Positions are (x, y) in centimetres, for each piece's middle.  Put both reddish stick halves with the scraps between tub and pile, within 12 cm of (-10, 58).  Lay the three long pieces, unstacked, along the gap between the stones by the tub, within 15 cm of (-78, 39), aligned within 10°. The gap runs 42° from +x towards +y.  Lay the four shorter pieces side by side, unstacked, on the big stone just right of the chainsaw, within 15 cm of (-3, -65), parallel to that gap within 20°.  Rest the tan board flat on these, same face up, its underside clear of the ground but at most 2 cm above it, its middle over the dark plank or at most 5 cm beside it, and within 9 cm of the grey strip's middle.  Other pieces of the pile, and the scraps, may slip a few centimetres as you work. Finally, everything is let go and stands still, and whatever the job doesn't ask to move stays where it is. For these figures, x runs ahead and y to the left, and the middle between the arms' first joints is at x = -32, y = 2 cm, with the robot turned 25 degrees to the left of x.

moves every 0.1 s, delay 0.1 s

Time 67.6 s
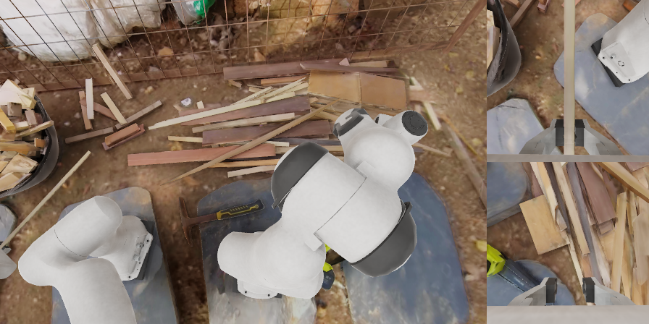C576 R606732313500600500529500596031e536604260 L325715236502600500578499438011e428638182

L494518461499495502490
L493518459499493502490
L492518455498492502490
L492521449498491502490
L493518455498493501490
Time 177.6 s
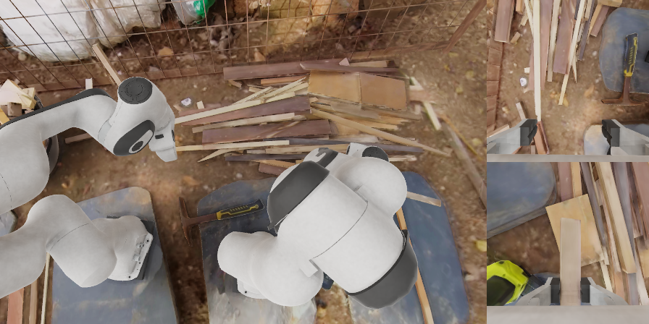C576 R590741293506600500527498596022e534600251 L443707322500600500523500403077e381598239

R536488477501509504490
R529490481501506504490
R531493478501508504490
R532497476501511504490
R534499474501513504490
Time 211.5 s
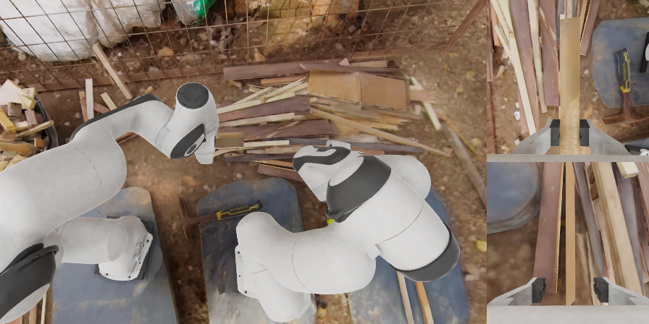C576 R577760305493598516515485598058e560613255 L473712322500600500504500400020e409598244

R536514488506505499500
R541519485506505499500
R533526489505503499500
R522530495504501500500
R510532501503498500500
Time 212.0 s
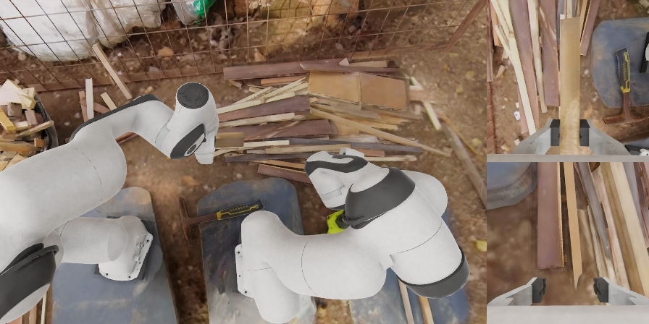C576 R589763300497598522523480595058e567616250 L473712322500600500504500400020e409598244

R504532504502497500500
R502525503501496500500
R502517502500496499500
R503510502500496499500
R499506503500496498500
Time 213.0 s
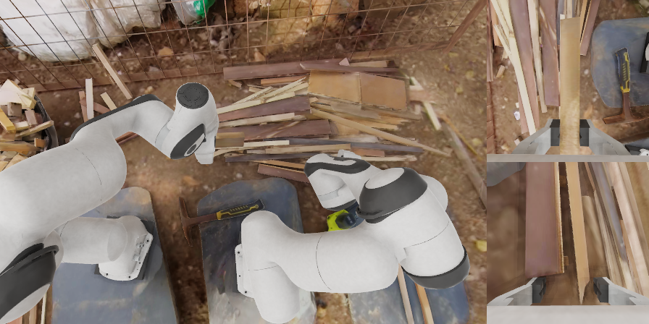C576 R588771301496597524523477595058e575624252 L473712322500600500504500400020e409598244

R488504500
R488504500
R490504499
R493504498
R495504498
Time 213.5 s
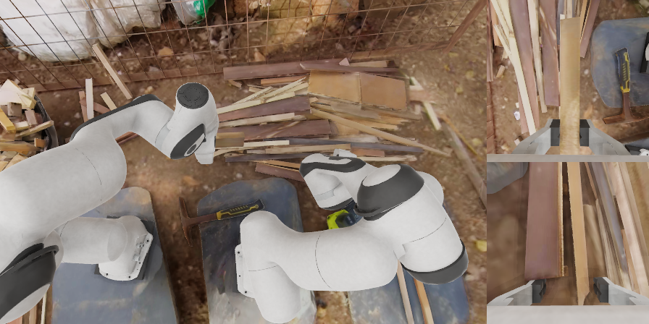C576 R585771302496597524521477595058e575624254 L473712322500600500504500400020e409598244

R496504498
R497504498
R497504498
R497503498
R497502499
hold
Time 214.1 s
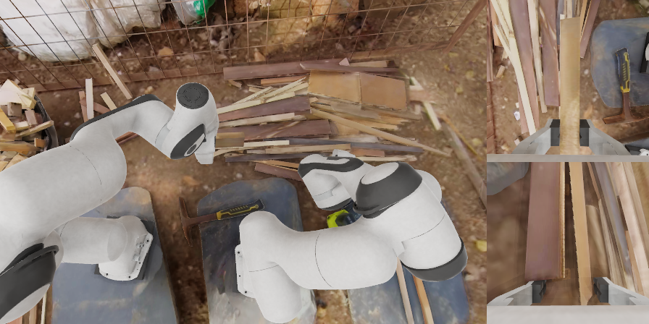C576 R584771302496597524522478595058e574625255 L473712322500600500504500400020e409598244

hold
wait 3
R494500502
R486500504
R479500506
R473500507
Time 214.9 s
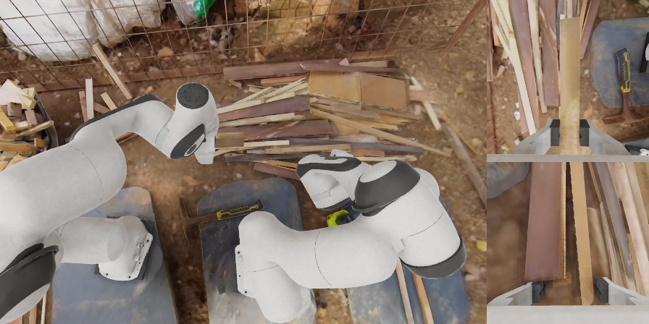C576 R583772302497597523522478595058e574625256 L473712322500600500504500400020e409598244

R472500508
R472499508
R480499506
R488499504
R498487502500500501500
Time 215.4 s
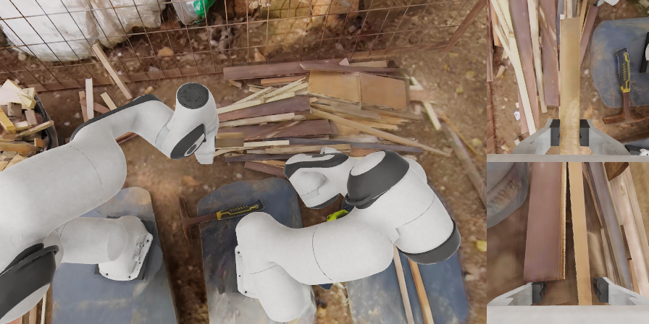C576 R574772304496597523521478595058e572625261 L473712322500600500504500400020e409598244

R505474501499499501500
R512465503496496502500
R517457503492492503500
R516462502493493502500
R512469501495494500500
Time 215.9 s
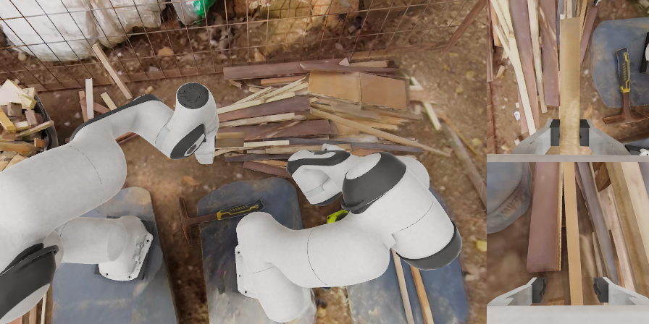C576 R575767306493598520519481596058e568620259 L473712322500600500504500400020e409598244

R506480500497496499500
R500490498498497500500
R498494497498497501500
R498495496
R499494497
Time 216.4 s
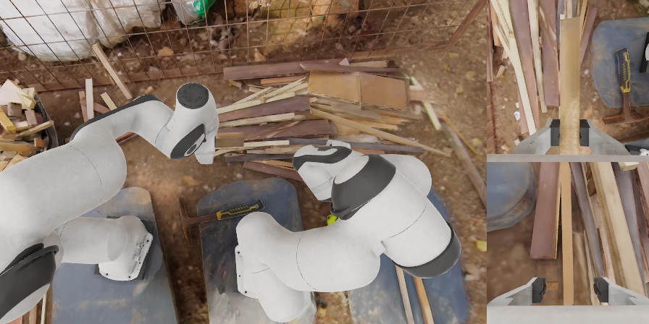C576 R577762307492598518516484597058e562614257 L473712322500600500504500400020e409598244

R501494498
R501494498
R501496499
R500498499
hold
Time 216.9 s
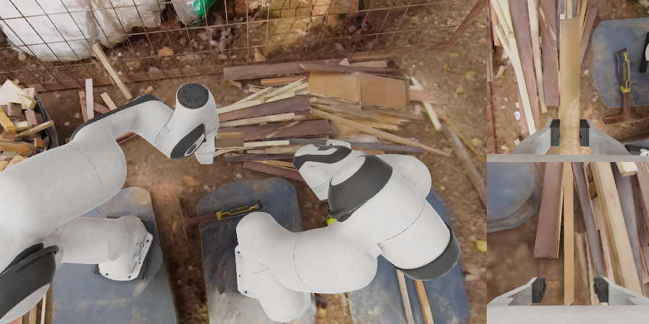C576 R577760306492598517514485598058e560613256 L473712322500600500504500400020e409598244

hold
hold
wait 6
R501501500500501500470
R501501500500501500470
R500501501500501500485
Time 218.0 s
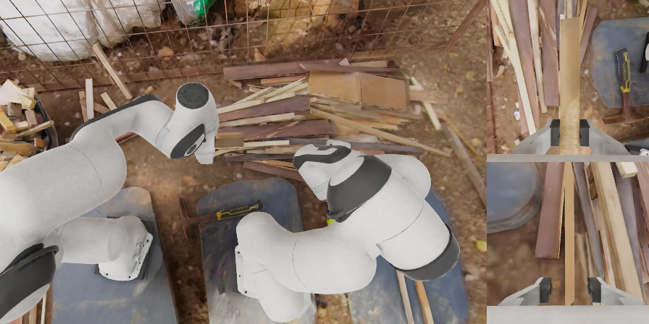C576 R577760306492598516514485598032e560612256 L473712322500600500504500400020e409598244

R500501501500500500507
hold
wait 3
R497511503
R495519504
R495519505
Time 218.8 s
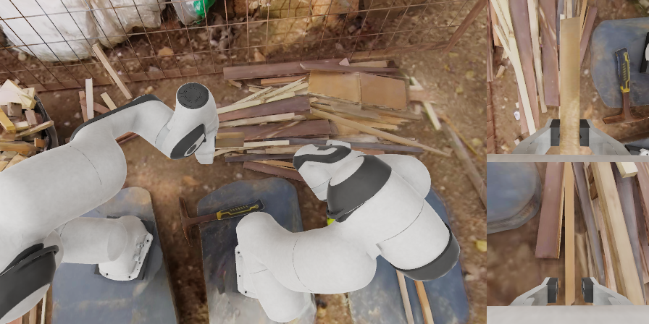C576 R577760306492598516514485598028e560613256 L473712322500600500504500400020e409598244

R496522506
R499522507
R501521507
R502520506
R502518506
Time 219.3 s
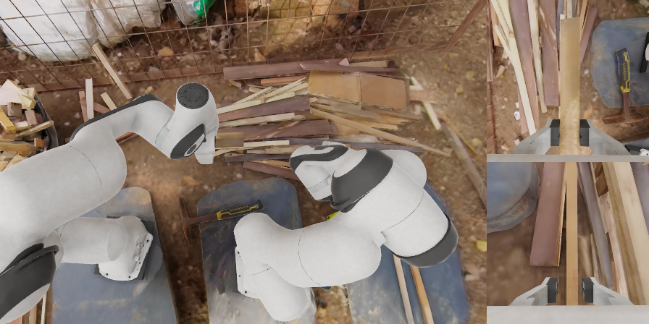C576 R575766306491598516514485598028e563617260 L473712322500600500504500400020e409598244

R502517506
R502514505
R502514505
R502514505
R502513505
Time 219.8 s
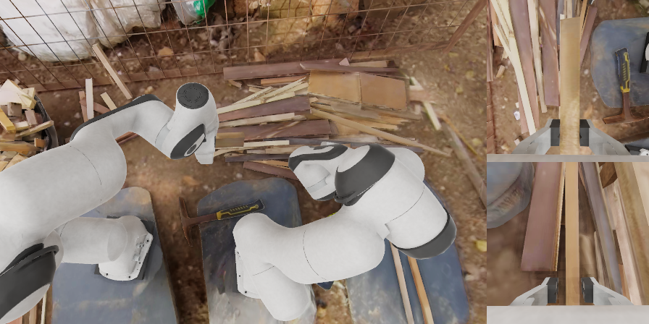C576 R574770307491598516514486598028e566621263 L473712322500600500504500400020e409598244

R502511505
R502508504
R503506503
R503505503
R503504503
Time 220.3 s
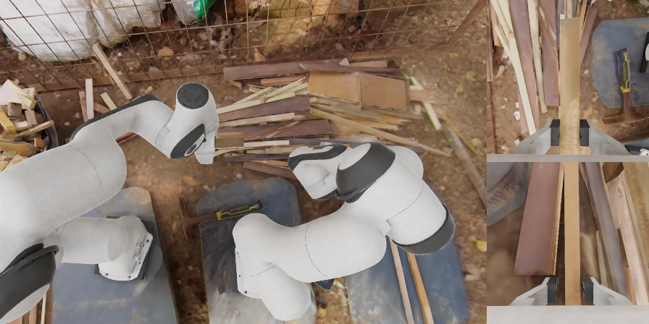C576 R574772308491598516514485598028e567623265 L473712322500600500504500400020e409598244

R502504503
R501503502
R500502501
hold
hold
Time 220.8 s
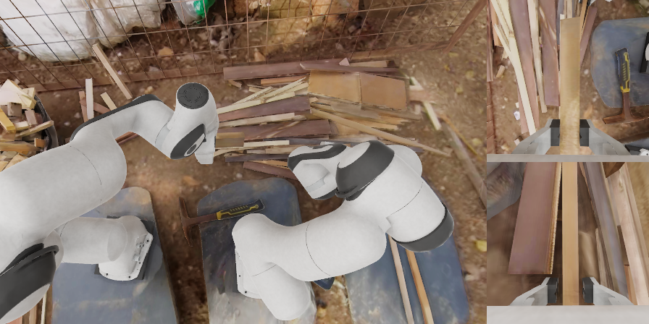C576 R575773308492598516514485598028e567624265 L473712322500600500504500400020e409598244

R500501500500500500472
R500501500501500500472
R500498501501500500485
R500498503
R499498502
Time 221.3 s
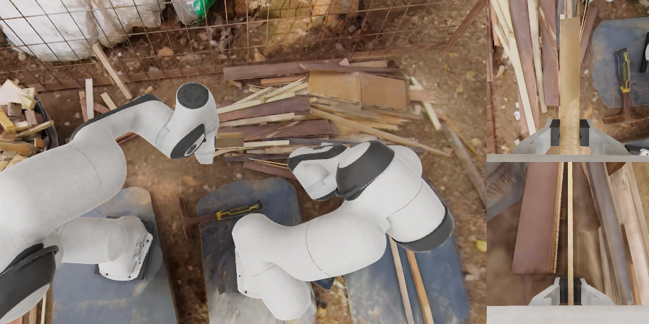C576 R575773307493598516515485598005e568624265 L473712322500600500504500400020e409598244

R499498502
R504491501
R509485499
R512472498
R514460496
R512453494
R509451492
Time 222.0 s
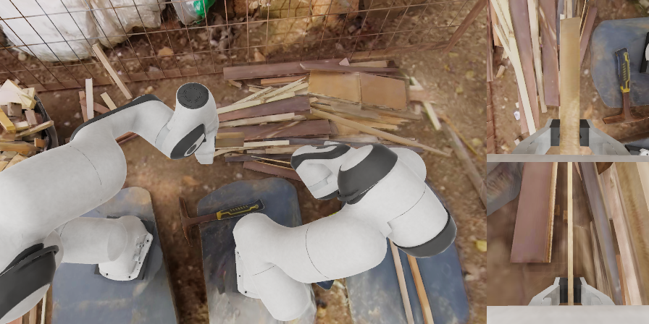C576 R578770309493598518517484597005e567622263 L473712322500600500504500400020e409598244

R503460490
R497472488498497500496
R493482487498497500496
R492488488498498500496
R493490488
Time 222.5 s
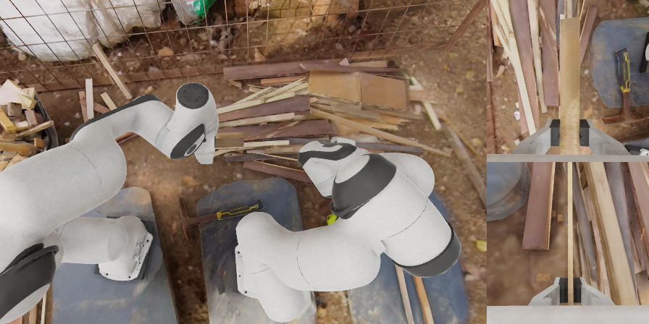C576 R581761309493598519516483597005e562615257 L473712322500600500504500400020e409598244

R495490489
R497490491
R499490493
R500493496
R500496499
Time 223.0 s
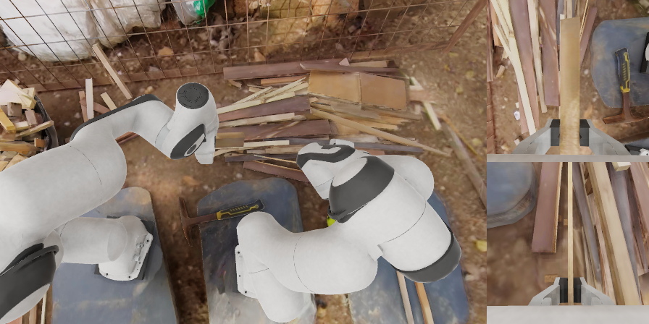C576 R580759307493598517515484598005e560613255 L473712322500600500504500400020e409598244

hold
R500502502
R500503502
R500503502
R500503502
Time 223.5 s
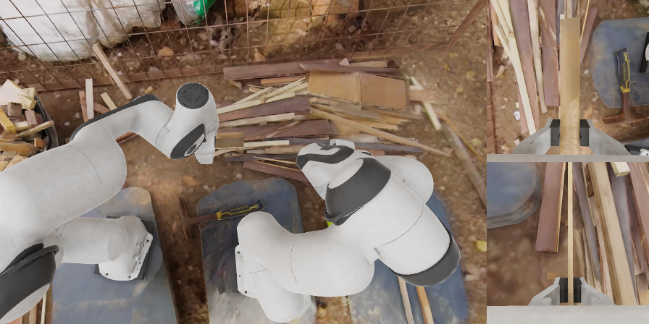C576 R580758306493598517514484598005e559611254 L473712322500600500504500400020e409598244

R500503502
R500503502
R500503502
R500503502
R513496498499504501496
R525489493498507501496
R527488493498507501496
R535481489497509500496
R538476485496510500496
R541471483495511500496
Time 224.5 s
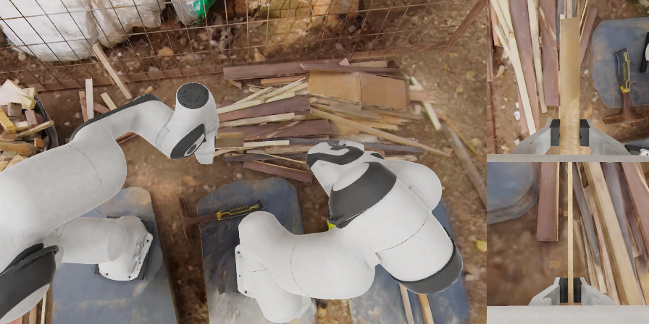C576 R587757304492598515522487597005e559611252 L473712322500600500504500400020e409598244

R532473486496509499496
R532472484497510499496
R531474481496511500496
R534474477496513500496
R529477481497510500496
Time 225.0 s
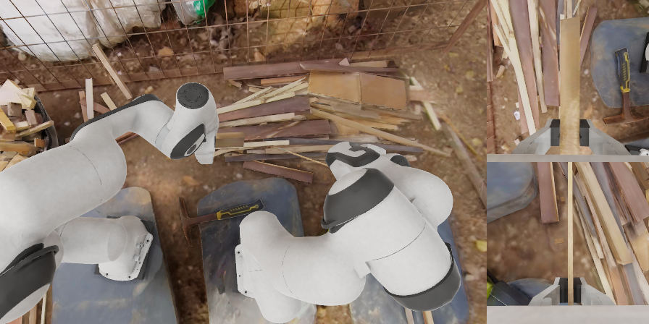C576 R600750298493599512535492593005e555607248 L473712322500600500504500400020e409598244

R529478478497511500496
R528479475496512501496
R531479471496513501496
R525481477497510500496
R525482474497511500496
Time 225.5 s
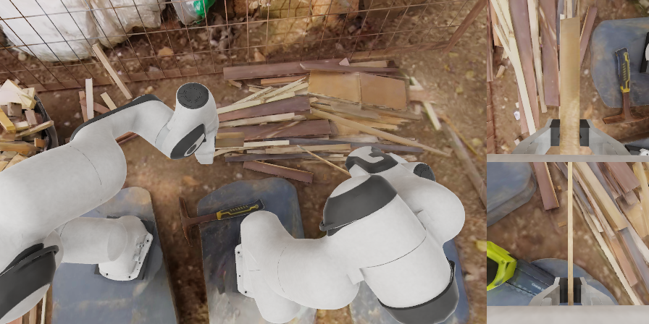C576 R611745288492599508549496587005e554606245 L473712322500600500504500400020e409598244

R524483472497512501496
R526483467496514502496
R521484473497511501496
R521485471497512501496
R519486469498512501496
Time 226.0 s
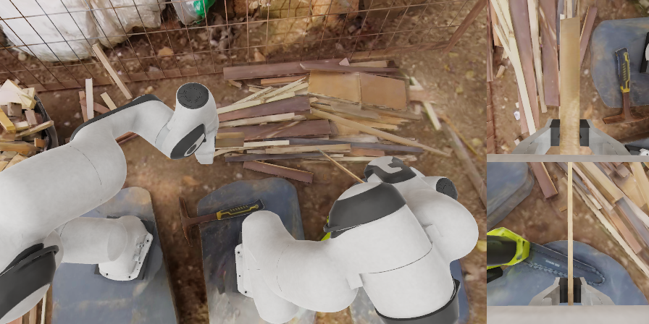C576 R620743276491599506562501579005e554605241 L473712322500600500504500400020e409598244

R520487464497514501496
R517488471498511501496
R516489469498511501496
R516490468498512502496
R517491463498513502496
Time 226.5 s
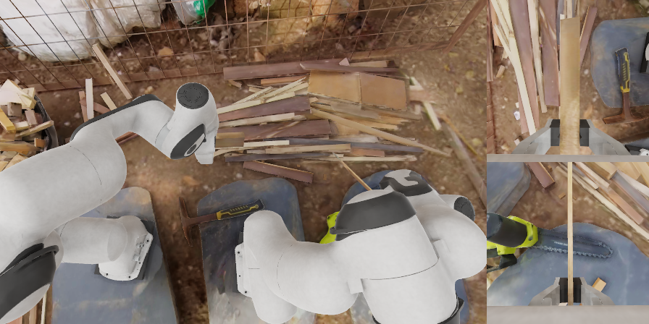C576 R626741263489599504573505568005e555606238 L473712322500600500504500400020e409598244

R515492471498510502496
R514494469498510502496
R513497467498510502496
R513499463498512503496
R512500471499509502496
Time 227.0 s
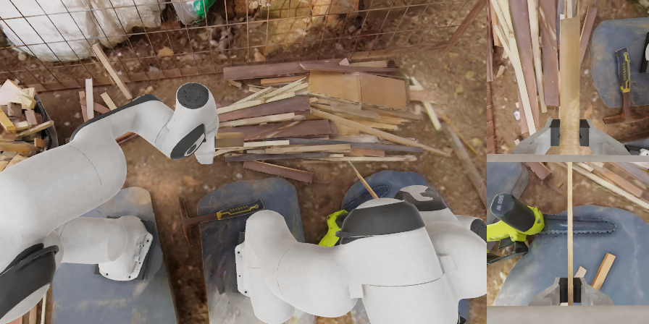C576 R630740249487599503582509557005e556606235 L473712322500600500504500400020e409598244

R511503468499509503496
R509505467499509503496
R508506462498509504496
R508505470498507503496
R506506468499507503496
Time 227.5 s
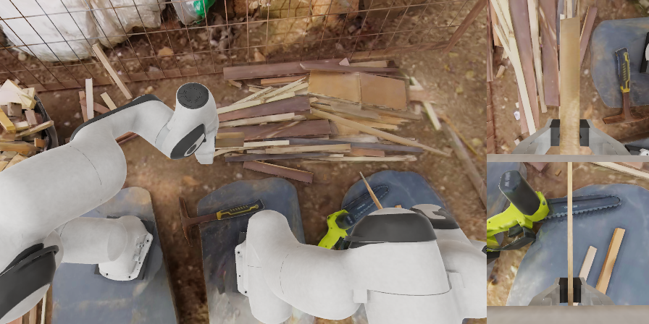C576 R632742234483598503588514546005e558607231 L473712322500600500504500400020e409598244

R505506467499507503496
R503508462499507503496
R503506470499506502496
R501507468499505503496
R498508467499504503496
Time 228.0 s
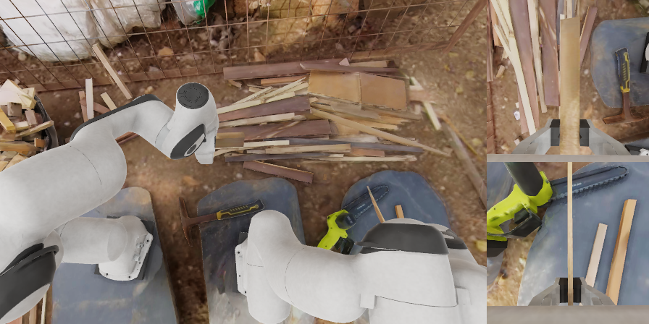C576 R631744219480598503591518536005e561608227 L473712322500600500504500400020e409598244

R496509463499504503496
R498508470500502502496
R497508469500502503496
R497509467501501503496
R496510462501501503496
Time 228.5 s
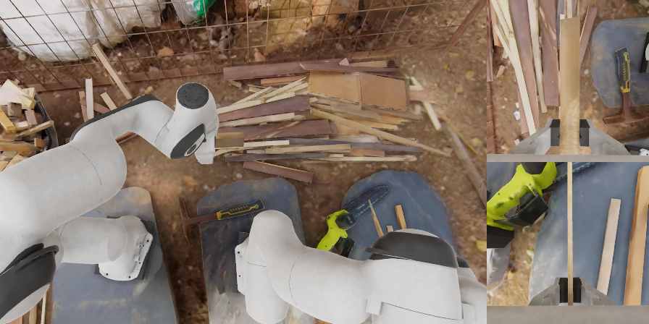C576 R627748206476597503593523529005e563610223 L473712322500600500504500400020e409598244

R498508469
R497509467501501502496e511509495
R497510465500501503496e512510494
R496511462500501503496
R499509471
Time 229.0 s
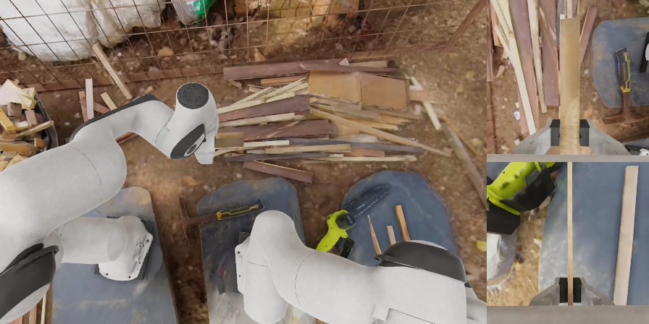C576 R623752192472596503593527524005e566613219 L473712322500600500504500400020e409598244

R499510469501501502496
R498510466501501503496
R496511461501502503496
R499509468
R500515471501500502496
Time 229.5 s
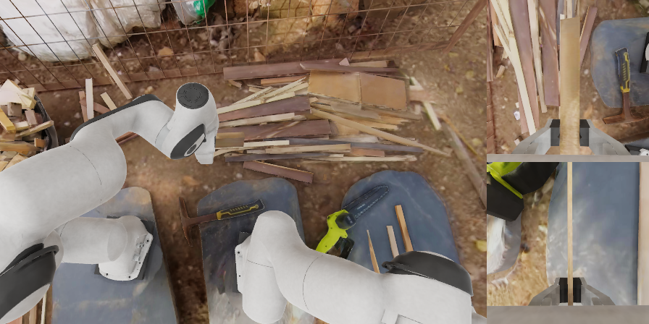C576 R619756179468595504593531518005e570617215 L473712322500600500504500400020e409598244

R502519477
R503521480502499501496
R504517485
R507517491
R509516496501498499496
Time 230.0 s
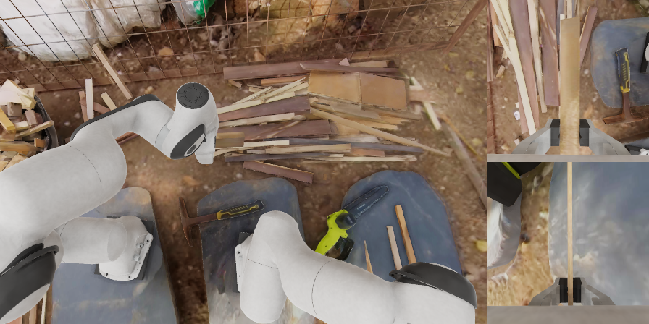C576 R616763170465593505593534516005e574622211 L473712322500600500504500400020e409598244

R511515500501497498496
R512514501501497497496
R512510502501497497496
R512509502502498497496
R512508502502498497496
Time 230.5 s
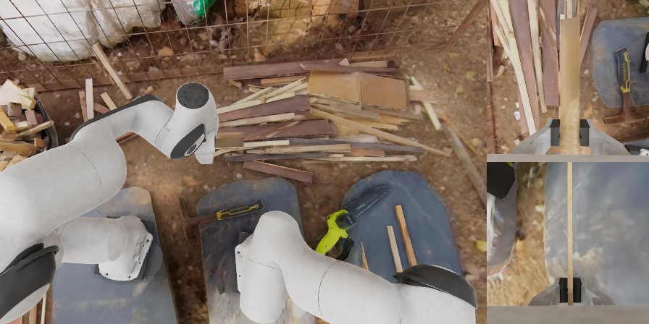C576 R615768169463593504592536516005e577625209 L473712322500600500504500400020e409598244

R512509502502498496496
R512510502502498496496
R512508502502498496496
R512505502502498496496
R512503502502499496496
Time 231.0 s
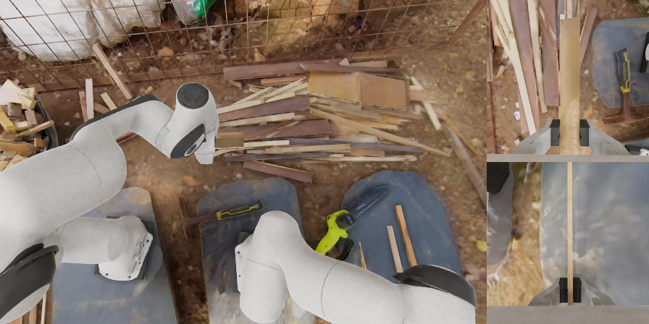C576 R615770169463593504592536517005e578627209 L473712322500600500504500400020e409598244

R512501502502499496496
R511500502502499496496
R511500502502499496496
R510500502502499497496
R507500502
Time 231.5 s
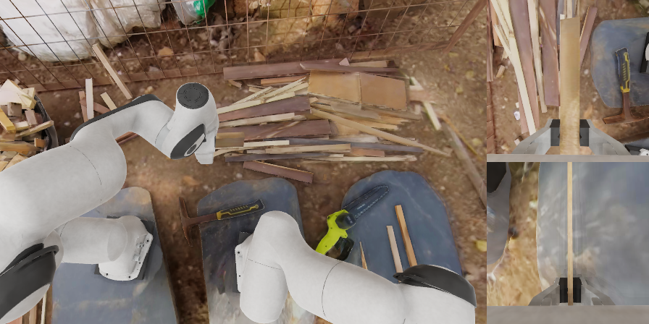C576 R617771169465593504592534517005e579628209 L473712322500600500504500400020e409598244

R503501501
hold
hold
hold
hold
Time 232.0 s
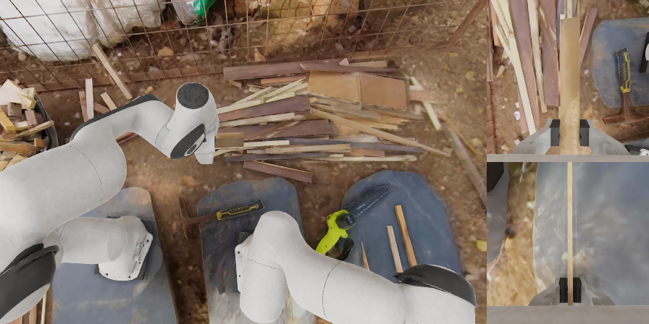C576 R618771170466594505593533518005e579628209 L473712322500600500504500400020e409598244

hold
hold
R500499500500500500514
R500499500500500500511
R500499500500500500510
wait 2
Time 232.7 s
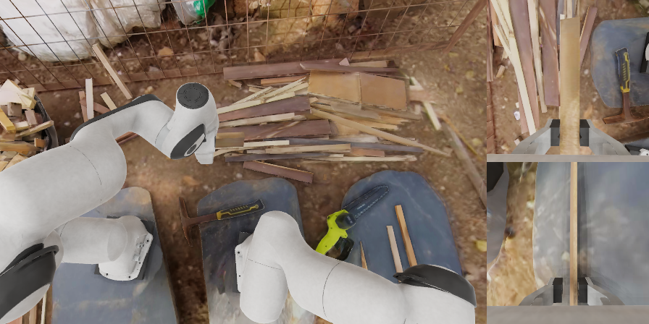C576 R618771170466594505593533518016e579628209 L473712322500600500504500400020e409598244

hold
hold
hold
R506484500
R511469501
